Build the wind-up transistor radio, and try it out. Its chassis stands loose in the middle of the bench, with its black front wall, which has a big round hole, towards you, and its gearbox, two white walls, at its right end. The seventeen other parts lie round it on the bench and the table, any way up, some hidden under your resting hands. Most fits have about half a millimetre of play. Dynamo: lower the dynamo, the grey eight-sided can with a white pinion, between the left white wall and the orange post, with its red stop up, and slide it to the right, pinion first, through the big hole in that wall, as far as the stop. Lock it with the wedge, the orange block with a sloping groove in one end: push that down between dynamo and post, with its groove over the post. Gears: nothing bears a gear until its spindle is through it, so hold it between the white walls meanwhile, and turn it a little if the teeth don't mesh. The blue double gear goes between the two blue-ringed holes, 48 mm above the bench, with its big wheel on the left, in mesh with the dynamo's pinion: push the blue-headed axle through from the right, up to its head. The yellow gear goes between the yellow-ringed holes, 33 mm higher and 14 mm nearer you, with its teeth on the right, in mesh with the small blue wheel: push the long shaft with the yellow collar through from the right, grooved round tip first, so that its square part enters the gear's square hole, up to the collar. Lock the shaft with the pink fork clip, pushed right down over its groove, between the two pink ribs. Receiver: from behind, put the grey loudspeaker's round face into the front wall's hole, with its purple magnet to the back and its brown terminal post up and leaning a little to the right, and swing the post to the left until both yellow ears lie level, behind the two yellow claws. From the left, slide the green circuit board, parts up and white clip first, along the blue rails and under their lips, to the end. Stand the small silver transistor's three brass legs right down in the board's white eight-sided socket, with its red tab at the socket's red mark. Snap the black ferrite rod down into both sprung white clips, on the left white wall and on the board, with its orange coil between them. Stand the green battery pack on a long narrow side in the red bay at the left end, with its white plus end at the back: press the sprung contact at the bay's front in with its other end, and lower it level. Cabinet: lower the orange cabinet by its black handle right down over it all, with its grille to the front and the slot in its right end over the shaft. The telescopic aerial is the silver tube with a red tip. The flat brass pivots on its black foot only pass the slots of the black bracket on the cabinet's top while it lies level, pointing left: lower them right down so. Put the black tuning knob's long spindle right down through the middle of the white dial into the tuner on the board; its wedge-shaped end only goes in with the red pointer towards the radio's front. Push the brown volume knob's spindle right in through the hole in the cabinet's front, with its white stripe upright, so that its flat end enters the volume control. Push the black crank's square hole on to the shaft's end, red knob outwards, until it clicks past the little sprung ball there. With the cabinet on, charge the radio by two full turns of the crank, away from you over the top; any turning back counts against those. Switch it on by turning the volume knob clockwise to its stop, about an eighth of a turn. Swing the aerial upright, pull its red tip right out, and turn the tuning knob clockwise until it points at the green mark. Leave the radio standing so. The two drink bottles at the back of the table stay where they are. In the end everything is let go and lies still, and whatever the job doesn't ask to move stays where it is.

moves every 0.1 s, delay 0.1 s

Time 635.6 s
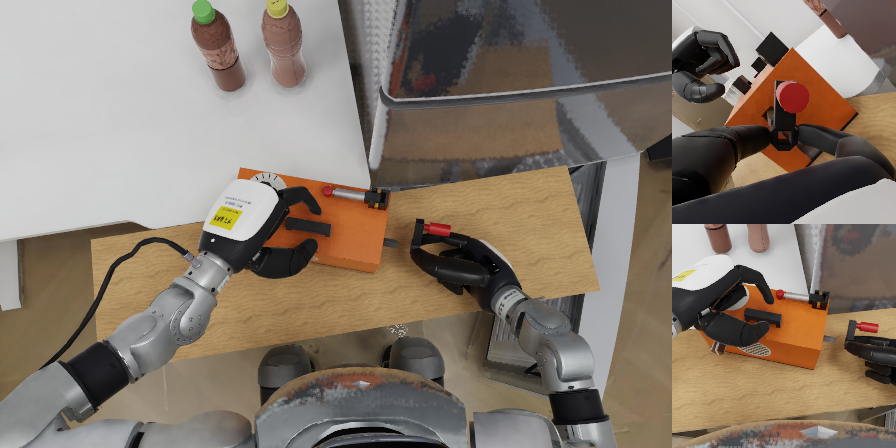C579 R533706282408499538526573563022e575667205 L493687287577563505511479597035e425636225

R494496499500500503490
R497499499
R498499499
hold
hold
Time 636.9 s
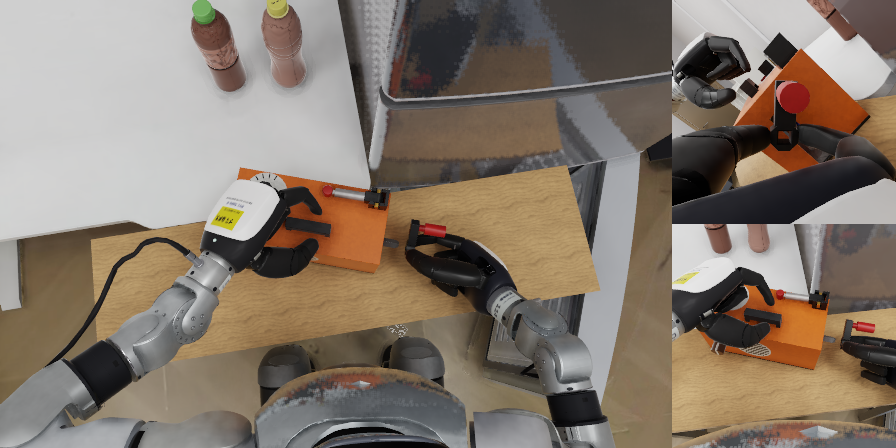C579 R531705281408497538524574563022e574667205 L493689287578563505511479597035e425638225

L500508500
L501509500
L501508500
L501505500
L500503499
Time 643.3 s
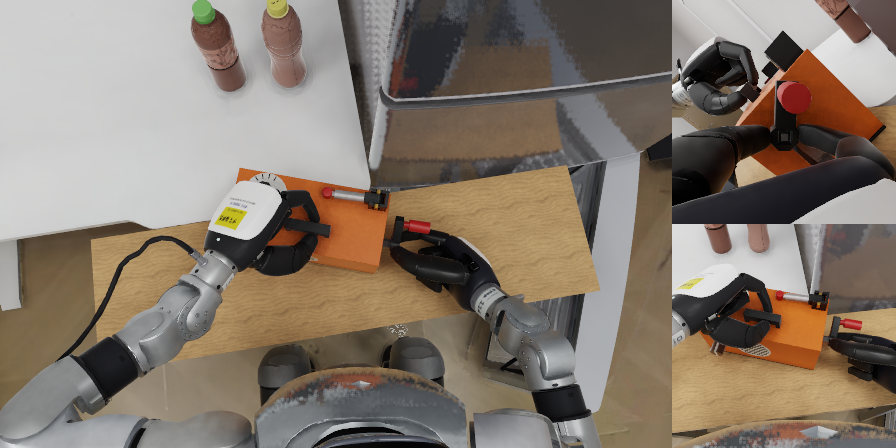C579 R524705283407493537521573565022e572670206 L493692287577564504511481597015e426641226

R492500502 L498504498
R494501502 L498504498
R497500501 L498504498
L498504498
L498504498
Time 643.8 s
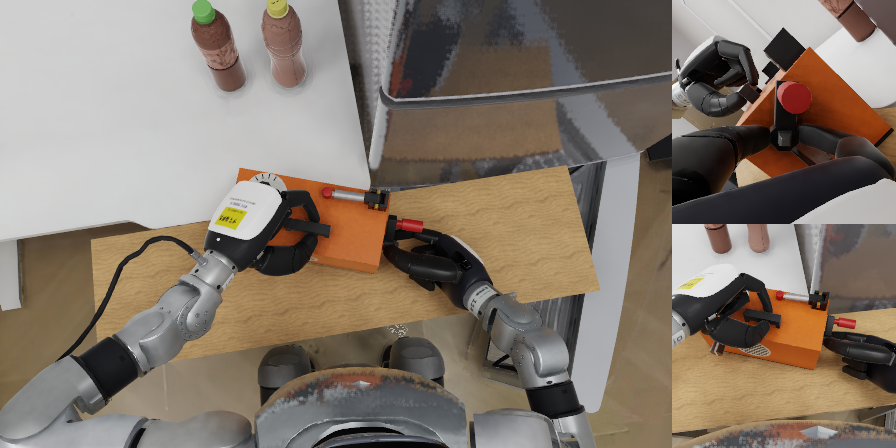C579 R522705283407493537520573565022e571671207 L493692287577564504512481597015e426641226

L498504498
L498504498
L498504498
L498504498
R499500500 L498504498
R498499500500499500490 L498504498
R497498499 L498504498
R496498498500499502490 L498504498
R497498499 L498504498
R497498499 L498504498
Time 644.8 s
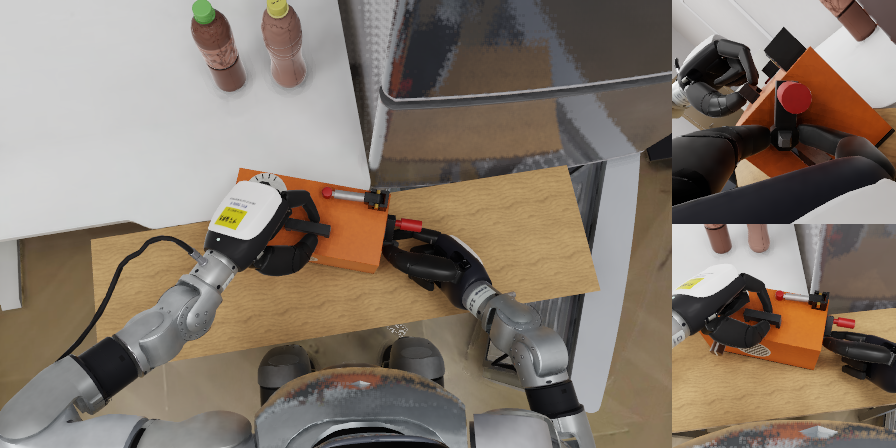C579 R522705283407493537520573565022e571671207 L493692287577564504512481597015e426641226

R497498498 L498504498
R498498499 L498504498
R498498499 L498504498
R498498499 L498504498
R498498499 L498504498
R498498499 L498504498
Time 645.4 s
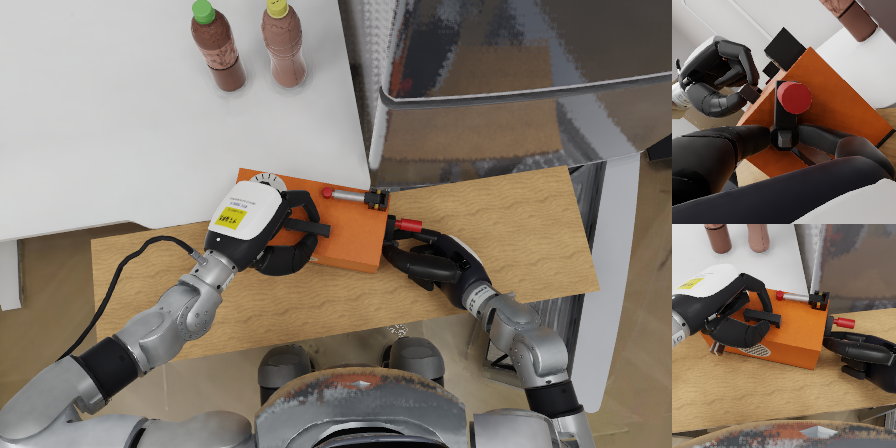C579 R522705283407493536520573565022e571671207 L493692287577564503512481597015e426641226

R499499499500500500520 L498504498
R500500500500500500520 L498504498
R500500500500500500516 L498504498
R502502501500500499506 L498504498
R501501501 L498504498
R501501501 L498504498
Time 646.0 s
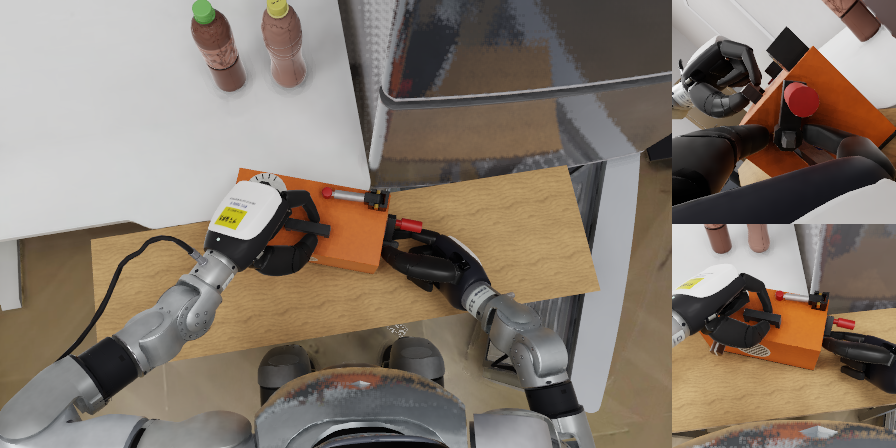C579 R521705283407492536519574565030e571671207 L493692287577564503512481597015e426641226

R501501501 L498504498
R501501501 L498504498
R501501501 L498504498
R501501501 L498504498
R501501501 L498504498
R501501501 L498504498
R501501501 L498504498
R501501501 L498504498
R507500501 L498504498
R512499500 L498504498
R523497499 L498504498
R532497500500503498500 L498504498
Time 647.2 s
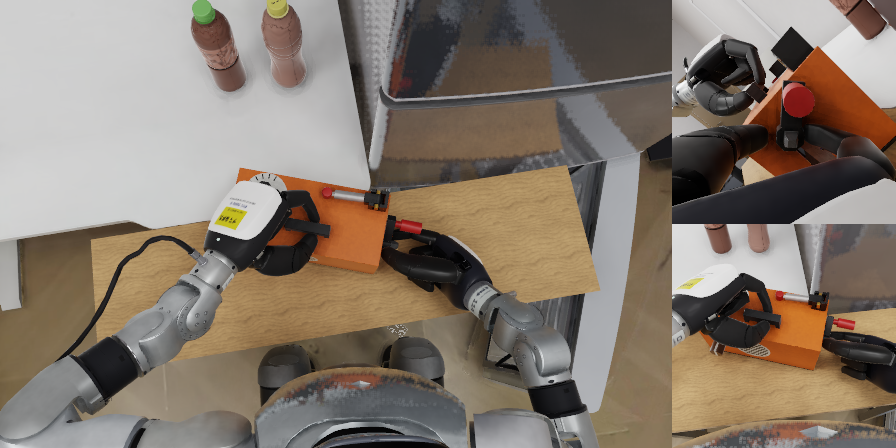C579 R522704282406491533516574565032e572669206 L493693287577564503512481597015e426641226

R532496496502503497500 L498504499
R526493492505503497500 L498504499
R520491489509502496500 L498504498
R517491487511501494500 L498504498
R519493485512501491500 L498504499
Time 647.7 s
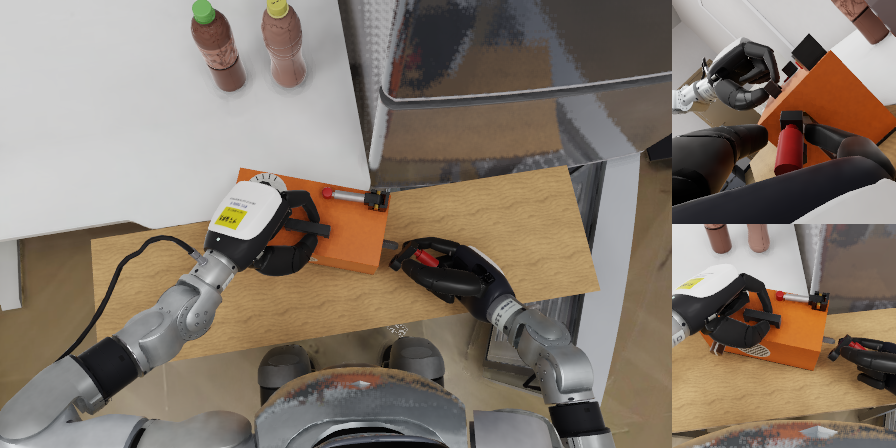C579 R529700276406488532515570570032e574664199 L493693287577564503512481597015e426641226

R518492482513501491500 L498504499
R516489476517501489500 L498504499
R516487472520501488500 L498504499
R513490482515501489500 L498504498
R511491482515500488505 L498504499
